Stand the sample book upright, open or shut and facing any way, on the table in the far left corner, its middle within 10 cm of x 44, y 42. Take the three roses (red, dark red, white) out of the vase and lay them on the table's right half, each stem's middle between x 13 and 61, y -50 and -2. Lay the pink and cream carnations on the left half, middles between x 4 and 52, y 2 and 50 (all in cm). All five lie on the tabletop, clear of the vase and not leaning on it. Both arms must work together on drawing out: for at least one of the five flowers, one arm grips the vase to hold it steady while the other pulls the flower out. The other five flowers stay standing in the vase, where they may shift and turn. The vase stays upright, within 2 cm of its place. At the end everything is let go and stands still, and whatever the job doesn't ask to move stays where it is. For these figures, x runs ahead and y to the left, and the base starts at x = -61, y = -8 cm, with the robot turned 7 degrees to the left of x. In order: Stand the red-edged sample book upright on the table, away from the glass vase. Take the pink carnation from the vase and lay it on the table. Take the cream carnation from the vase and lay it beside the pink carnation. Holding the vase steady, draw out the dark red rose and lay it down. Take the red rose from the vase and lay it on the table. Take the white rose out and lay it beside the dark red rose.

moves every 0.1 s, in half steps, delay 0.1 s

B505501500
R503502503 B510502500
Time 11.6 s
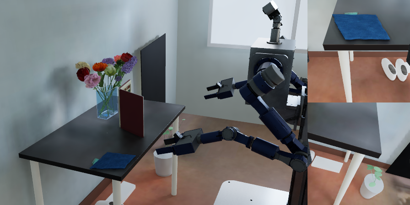C520 R581676768415537537527471592087e716659725 L504677584415538537539499592086e635661527 E500539

R503502503 B515503501
B518504501
B518504500
B518504500
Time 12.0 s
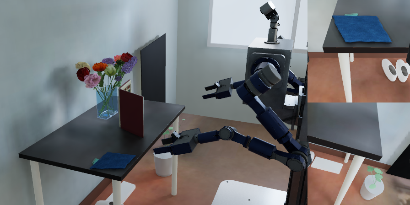C520 R577676769415537537527471592087e713659726 L500677585415538537539499592086e631661528 E500539

B518504500
B519504500
B519504501
B519505501
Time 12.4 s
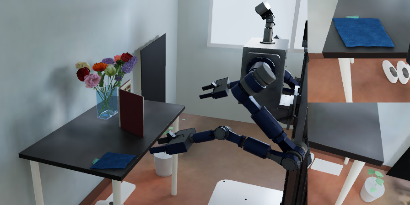C520 R572676770415537537527471592087e708659727 L495677586415537537539499592086e627661529 E500539

B519505501
B518505500
B518504500
B518504501
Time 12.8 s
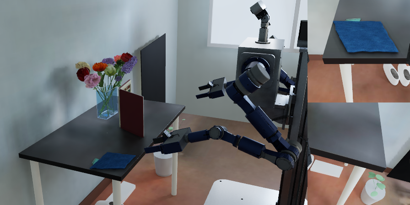C520 R566676771415537537527471592087e702659728 L490677587415537537539499592086e621661530 E500539

B519504501
B519504500
B519504500
B519504501
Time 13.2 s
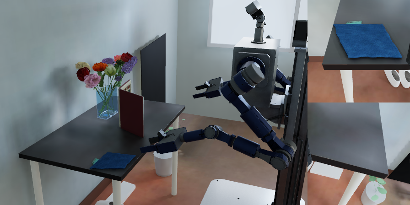C520 R562676772414537537527471592087e698659729 L485677588415537537539499592086e617661531 E500539

B518505500
B518505501
B518505501
B519504500
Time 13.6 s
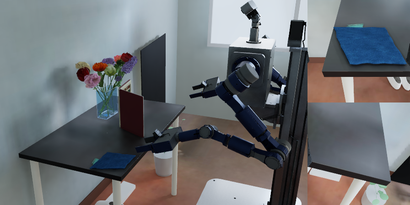C520 R557676773414537536527471592087e693659730 L481677588415537537539499592086e612661532 E500539

B519504500
B519504501
B519504501
B519504500
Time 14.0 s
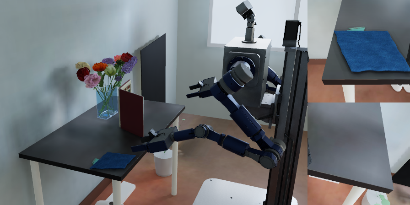C520 R552676774414537536527471592087e688659731 L476677589415537536539499592086e607661533 E500539

B518505500
B518505501
B518505501
B519504500
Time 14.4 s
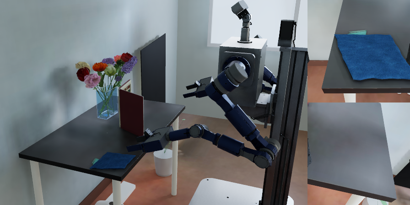C520 R546676775414537536527471592087e682659732 L470677590415537536539499592086e601661534 E500539

B519504500
B519504500
B519504501
B518504501
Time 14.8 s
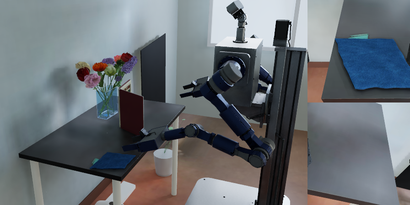C520 R541676776414537536527471592087e678659733 L466677591415537536539499592086e597661535 E500539

B518504500
B518505500
B519505501
B519505501
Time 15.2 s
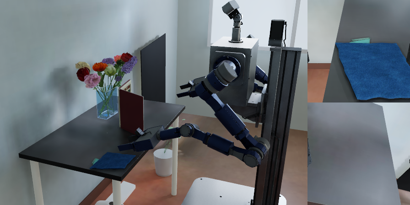C520 R536676777414537536527471592087e672659734 L460677592415537536539499592086e592661536 E500539

B519504500
B519504500
B518504501
B518504501
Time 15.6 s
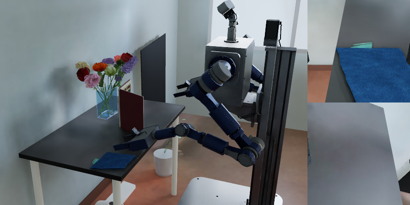C520 R531676778414537536526471592087e668659735 L456677593415537536539499592086e587661537 E500539

B518504500
B519504500
B519505501
B519505501
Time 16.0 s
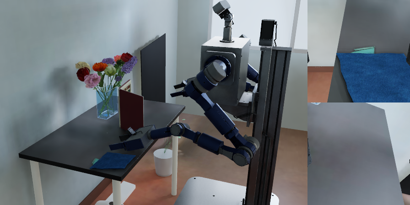C520 R526676779414537536526471592087e662659736 L450677594415537536539499592086e582661538 E500539

B519505500
B519504500
B518504501
B518504501
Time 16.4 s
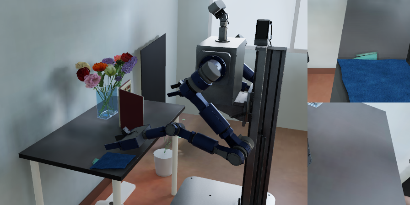C520 R520676780414537536526471592087e657659737 L445677595415537536538499592086e577661539 E500539

B518504500
B519504500
B519505501
B519505501
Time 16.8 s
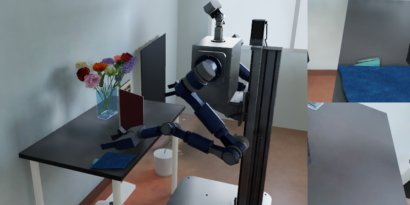C520 R515676781414537536526471592087e652659738 L440677595415537536538499592086e572661539 E500539

B519505500
B519504500
B518504500
B518504501
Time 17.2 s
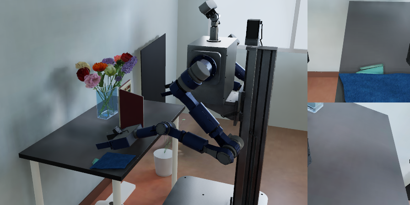C520 R510676781414537536526471592087e647659739 L435677596415537536538499592086e567661540 E500539

B518504501
B519504501
B519504500
B519505500
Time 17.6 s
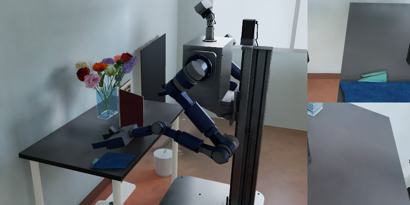C520 R506676782414537536526471592087e642659740 L431677597415537536538499592086e563661541 E500539

B519505500
B518505501
B518504501
B518504500
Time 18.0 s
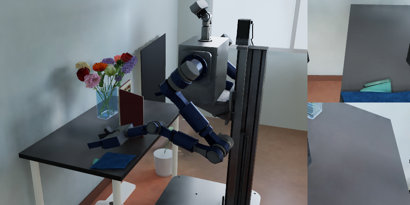C520 R500676783414537536526471592087e637659741 L425677598414537536538499592086e557661542 E500539

B519504500
B519504501
B519504501
B519505500
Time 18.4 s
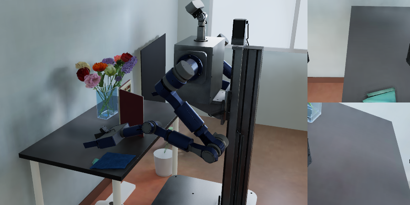C520 R495676784414537536526471592087e632659742 L420677599414537536538499592086e552661543 E500539

B518505500
B518505501
B518504501
B519504500
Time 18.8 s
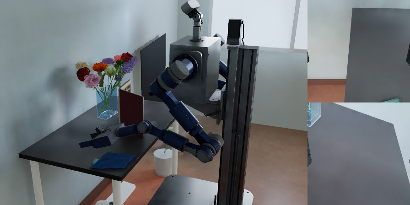C520 R490676785414537536526471592087e626659743 L416677599414537536538499592086e547661544 E500539

B519504500
B519504501
B519504501
B519504500
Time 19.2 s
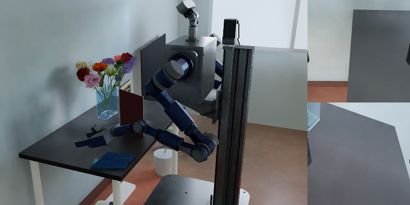C520 R485676786414537536526471592087e622659744 L411677600414537536538499593086e543661545 E500539

B518505500
B518505500
B518505501
B519504501
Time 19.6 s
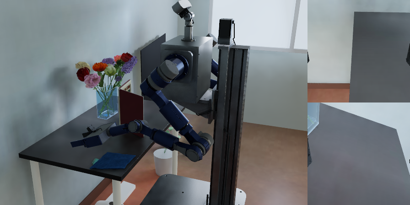C520 R480676787414537535526471592087e616659745 L406677601414537536538499593086e538661546 E500539

B519504501
B519504500
B519504500
B518504500
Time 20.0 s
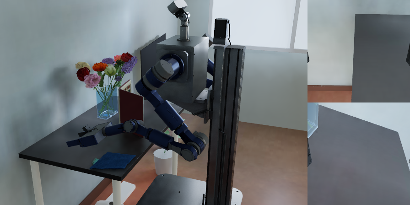C520 R475676787414537535526471592087e612659746 L401677602414537535538499593086e533661547 E500539

B518504501
B518505501
B519505500
B519505500
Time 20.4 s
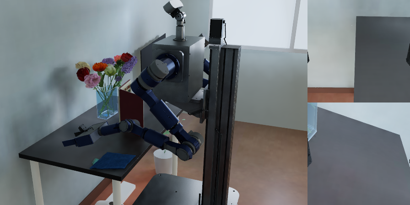C520 R470676788414537535526471592087e607659747 L396677603414537535538499593086e528661548 E500539

B519504501
B519504501
B519504500
B518504500
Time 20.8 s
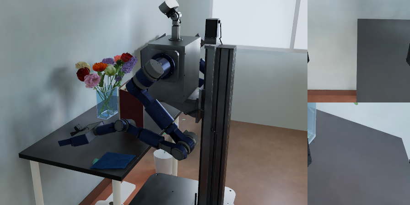C520 R465676789414537535525471592087e602659748 L391677603414537535538499593086e523661549 E500539

B518504501
B518504501
B519505500
B519505500
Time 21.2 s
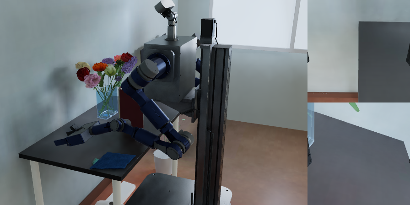C520 R460676790414537535525471592087e597659749 L386677604414537535538499593086e519661549 E500539

B514504500
B509502500
hold
hold
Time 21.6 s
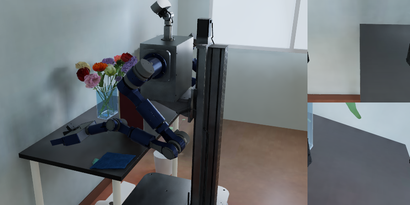C520 R456676791414537535525471592087e594659749 L383677605414537535538499593086e515661549 E500539

hold
hold
L503506497501504497500
L508512493502510493500
L513516490503516490500
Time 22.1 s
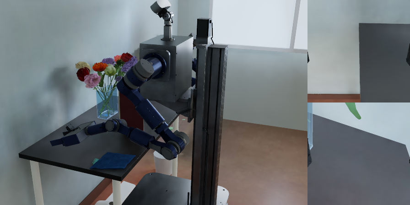C520 R456676791414537535525471592087e593659749 L384678604416539538541497591086e513659544 E500539

L515520490502518488500
L512516493501514491500
L513514495501516491500
L517518493501520487500
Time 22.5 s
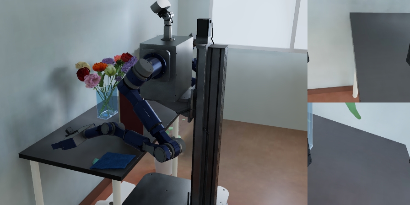C520 R456676791414537535525471592087e593659749 L386681602425544549551492586086e505651526 E500539

L514516497500516489500e450446423
L517516500501518487500e440438425
L524518501500524483500
L515510500500514489500
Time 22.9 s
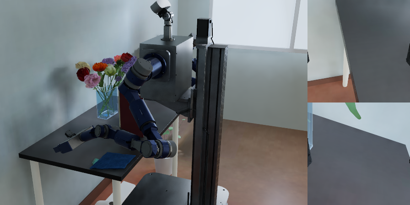C520 R456676791414537535525471592087e593659750 L390685602439552560563485577086e491636508 E500539

L515510505497514488500
L522512511497520482500
L524508516496520480500
L523506519495520481500
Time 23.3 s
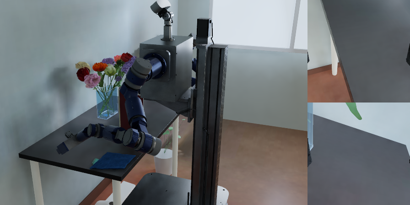C520 R456676790414537535525471592087e593659750 L394687604452559565568479570086e478624501 E500539

L517504515495514487500
L517502517496510489500
L517498521495512487500
L514498518494510490500e439458505
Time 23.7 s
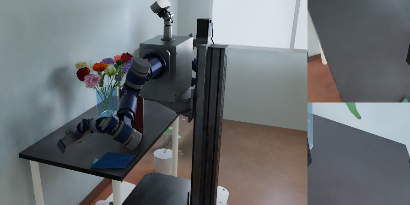C520 R456676791414537535525471592087e593659749 L397686608465565567573474563086e462613499 E500539

L514498518494508491500
L513496523494510490500
L514494525494508490500
L512494519495506493500
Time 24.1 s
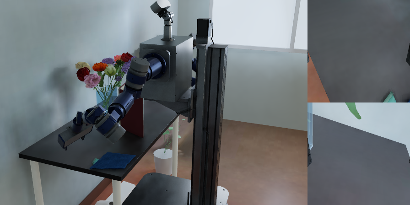C520 R456676791414537535525471592087e593659750 L400686612475571565575471560086e450606501 E500539

L507494519495506493500
L507492523494506491500
L508490525493506494500
L510490524493504494500
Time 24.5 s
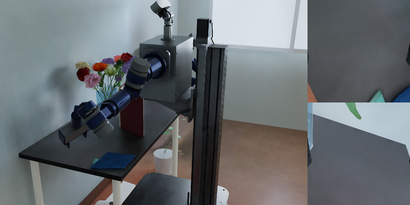C520 R456676791414537535525471592087e593659750 L402684617481575563575470558086e441602505 E500539

L510490524493506492500
L509490522493506494500
L507490523494504496500
L507490523493504494500
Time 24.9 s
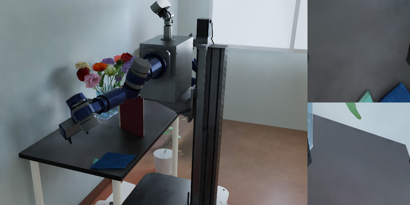C520 R456676791414537535525471592087e593659750 L404682622487579560576469557086e433597509 E500539

L509488522493504494500
L509488522494504496500
L510490524494504496500
L507492519496504495500
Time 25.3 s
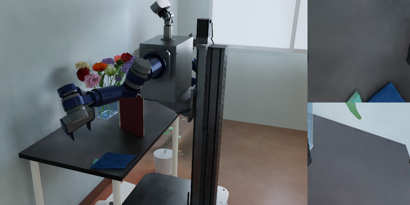C520 R456676791414537535525471592087e593659750 L406680627492582557576468557086e424591516 E500539

L507492517496504495467
L508490520494502496467e475484529
L511488523494502496488e474484532
L513492523496502495500
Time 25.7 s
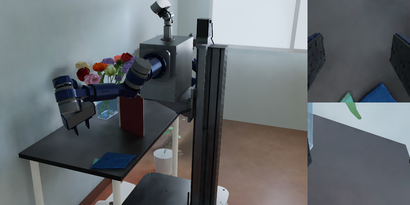C520 R456676791414537535525471592087e593659750 L408678632496584554576468556054e418585524 E500539

L511492522494504496500
L509492518495502498500
L510490520497502497500
L511488522495502498500
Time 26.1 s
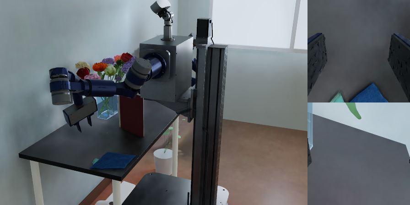C520 R456676791414537535525471592087e593659750 L410676635499586551576468556053e414580530 E500539

L511488523495502498500
L511490522495502498500
L511490522494502496500
L513488521494502496500
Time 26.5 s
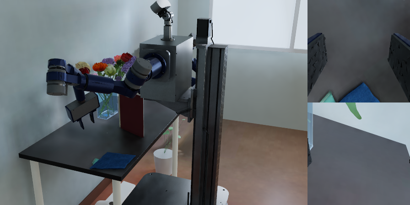C520 R456676791414537535525471592087e593659750 L412673640502588547576468557053e410575538 E500539

L508492514e493492520
L508494514e494496517
L512492519497502499500
L513488521495502498500
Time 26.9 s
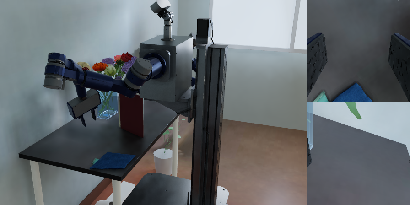C520 R456676791414537535525471592087e593659750 L415671644503589545576469557053e408570546 E500539

L513488521495500498500
L513488521496500500500
L513490521496502500500
L513490521495502498500
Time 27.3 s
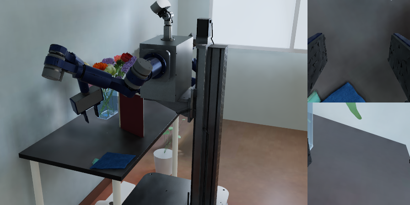C520 R456676791414537535525471592087e593659750 L417669648504591542576470557053e407566552 E500539

L509494512
L509494512498500501500e498500516
L511490517496500501500e497494525
L514488520496500500500
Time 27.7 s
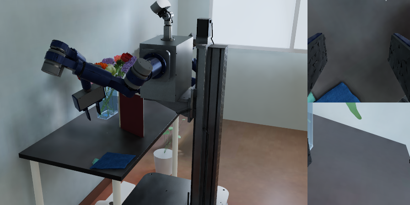C520 R456676791414537535525471592087e593659750 L419667652505592540576471558053e407563558 E500539

L514488520
L514490520496500500500
L513490521
L514488520496500500500
